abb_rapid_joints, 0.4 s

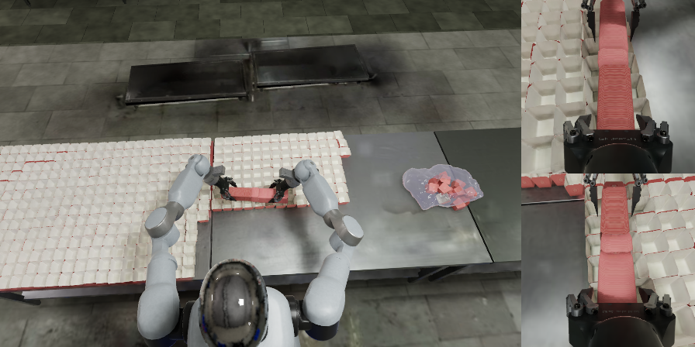R joints -8 64 -32 47 6 -11 -70, 614 -132 68, 5 53 -85, 100 -9 0, 76. L joints 1 -76 42 -28 -11 2 73, 632 38 67, -5 -52 -85, -99 10 0, 75. Camera -86 -46 1451, 52 -3 -86, -5 -100 0
T_ROB_R: MoveAbsJ [-8.1,63.5,-32.1,47.5,6.3,-11.4,-70.3], vmax, fine, tool0;
T_ROB_R: g_MoveTo 76.0;
T_ROB_L: MoveAbsJ [1.3,-75.9,41.7,-28.5,-10.6,1.6,72.9], vmax, fine, tool0;
T_ROB_L: g_MoveTo 75.3;

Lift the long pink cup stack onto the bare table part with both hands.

T_ROB_R: MoveAbsJ [-7.7,63.4,-32.8,47.3,6.7,-11.1,-70.2], vmax, fine, tool0;
T_ROB_R: g_MoveTo 43.8;
T_ROB_L: MoveAbsJ [1.2,-76.3,41.7,-28.1,-10.6,1.7,73.2], vmax, fine, tool0;
T_ROB_L: g_MoveTo 43.0;
